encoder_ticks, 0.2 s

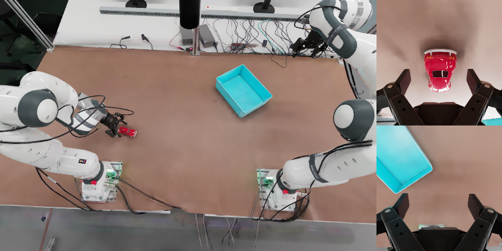R joints 3 2 -5 -95 -1 96 -2, 566 -550 416, -3 -3 -100, 2 -100 3, 88. L joints -4 1 -2 -166 -59 149 -26, 277 436 27, -11 -43 -90, 97 -24 0, 88. Camera -153 9 1127, 40 1 -92, 4 -100 1
2082,2074,1995,970,2032,3139,2030,88,1998,2062,2029,160,1374,3746,1748,88

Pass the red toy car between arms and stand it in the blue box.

2082,2074,1995,970,2032,3139,2030,88,1996,2067,2027,163,1371,3747,1750,88
